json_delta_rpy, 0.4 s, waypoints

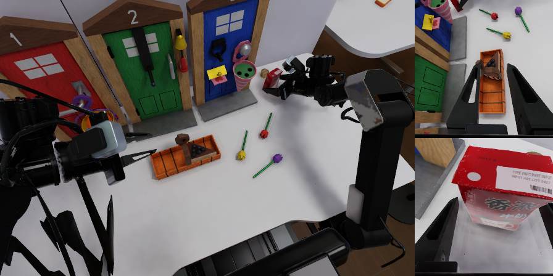R 539 -353 32, 76 41 -51, 47 -88 0, 76. L 291 107 294, 18 -86 -47, -94 -2 -33, 28. Camera 66 70 677, 46 -16 -88, -34 -94 0

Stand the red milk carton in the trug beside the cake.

{"right": {"position": {"x": 6.2, "y": 6.4, "z": -4.5}, "rotation": {"roll": 0.0, "pitch": 0.0, "yaw": 0.2}, "grip": 0.37}, "left": {"position": {"x": 0.0, "y": 0.1, "z": -0.3}, "rotation": {"roll": 0.0, "pitch": 0.1, "yaw": 0.0}, "grip": 0.29}}
